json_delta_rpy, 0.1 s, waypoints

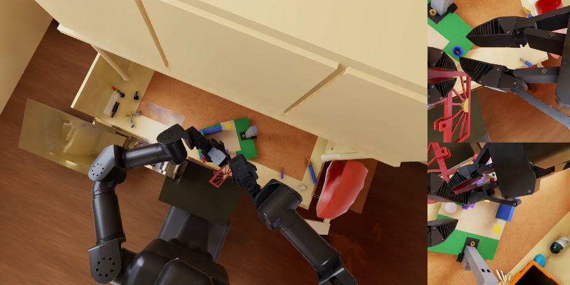R 476 -36 211, 39 39 -83, 80 -59 10, 25. L 464 1 163, -11 -62 -78, -94 32 -13, 9. Camera 413 46 1126, 11 4 -99, 38 -93 0

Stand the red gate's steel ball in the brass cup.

{"right": {"position": {"x": -15.9, "y": 7.5, "z": 1.4}, "rotation": {"roll": 0.4, "pitch": 0.3, "yaw": -0.4}, "grip": 0.25}, "left": {"position": {"x": -1.2, "y": -0.7, "z": -1.6}, "rotation": {"roll": 0.4, "pitch": 0.0, "yaw": 0.1}, "grip": 0.00}}
